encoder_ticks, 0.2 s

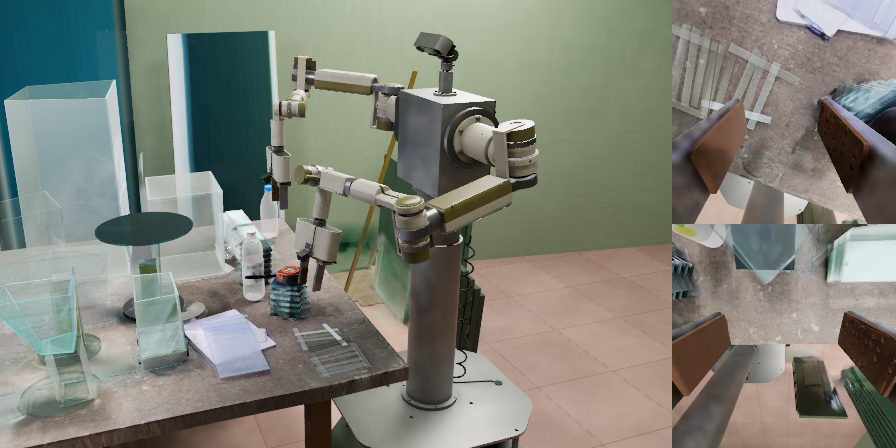R joints 4 46 -112 -86 -91 -113, 424 -286 253, 0 0 -100, 0 -100 0, 83. L joints 10 77 -87 113 -89 82, 453 113 141, 21 9 -97, 40 -92 0, 52. Camera 945 1676 913, -32 -88 -34, -94 34 0
2096,2569,777,1066,1009,764,83,2166,2920,1055,3334,1036,2978,52

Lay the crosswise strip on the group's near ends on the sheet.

2096,2569,777,1066,1009,764,84,2192,2930,1070,3358,988,2771,43
